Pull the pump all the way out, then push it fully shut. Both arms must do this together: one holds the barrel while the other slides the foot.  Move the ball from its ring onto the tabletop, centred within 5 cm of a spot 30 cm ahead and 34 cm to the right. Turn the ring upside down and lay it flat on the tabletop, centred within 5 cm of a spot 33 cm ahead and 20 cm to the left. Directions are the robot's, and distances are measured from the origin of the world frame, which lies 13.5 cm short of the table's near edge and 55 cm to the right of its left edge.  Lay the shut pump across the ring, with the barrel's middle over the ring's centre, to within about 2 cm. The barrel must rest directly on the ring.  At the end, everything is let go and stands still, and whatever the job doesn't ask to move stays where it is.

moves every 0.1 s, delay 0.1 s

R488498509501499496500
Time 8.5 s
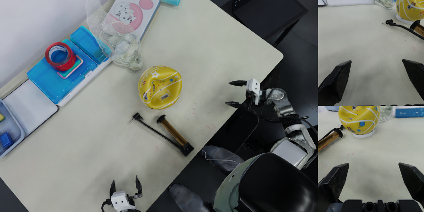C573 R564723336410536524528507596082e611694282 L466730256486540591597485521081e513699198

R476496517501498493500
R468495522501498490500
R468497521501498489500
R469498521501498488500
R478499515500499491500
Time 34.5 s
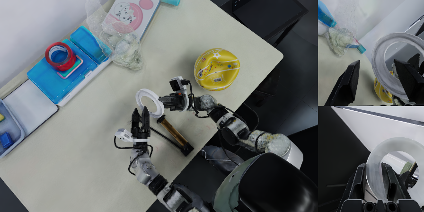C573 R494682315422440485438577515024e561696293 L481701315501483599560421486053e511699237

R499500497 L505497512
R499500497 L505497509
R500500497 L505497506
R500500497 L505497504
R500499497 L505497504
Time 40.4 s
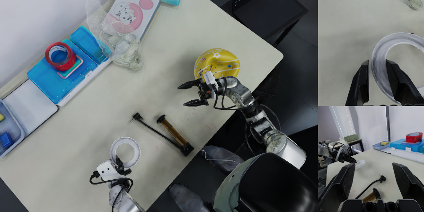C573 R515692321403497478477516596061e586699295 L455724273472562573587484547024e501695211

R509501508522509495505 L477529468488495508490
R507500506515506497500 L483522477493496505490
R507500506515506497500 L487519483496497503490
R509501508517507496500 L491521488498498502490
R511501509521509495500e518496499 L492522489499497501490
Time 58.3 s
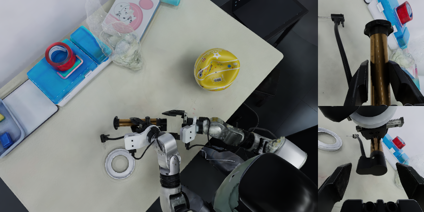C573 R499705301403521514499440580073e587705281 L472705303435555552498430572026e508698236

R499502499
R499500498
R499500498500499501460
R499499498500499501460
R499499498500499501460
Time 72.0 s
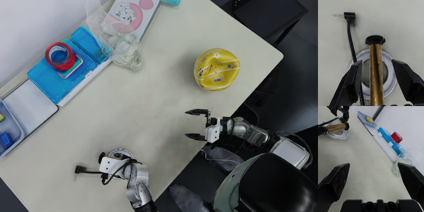C573 R519706301403521514498440580079e606700276 L455724270440576526525487596053e497693216

L517471494505498510522
L508482495503498507511
L501491496501498504500
L497498496
L497500495
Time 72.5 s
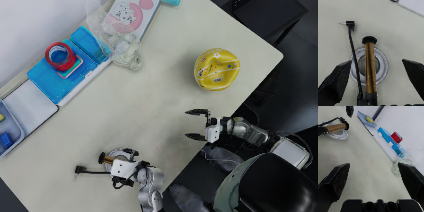C573 R519706301403521514498440580079e606700276 L461715270433568530527484595081e500695211

L497500496
L497500496
L496500496
L496500496
L497500496
L497500496
L496500496
L497500496
L497500496
L497500496
L497500496
L497501496
L497501497
L497501497
L498500497
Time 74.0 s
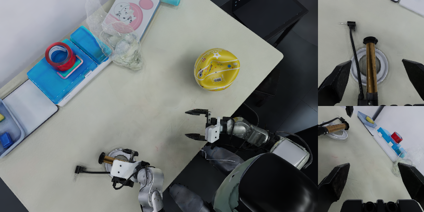C573 R519706301403521514498440580079e606700276 L461715269433568530526484595081e500695211

L498500498
L498500498
L498500498
L498500498
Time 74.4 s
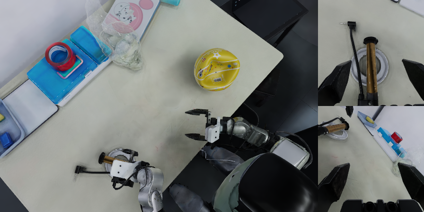C573 R519706301403521514498440580079e606700276 L461715269433568530526484595081e500695211

done
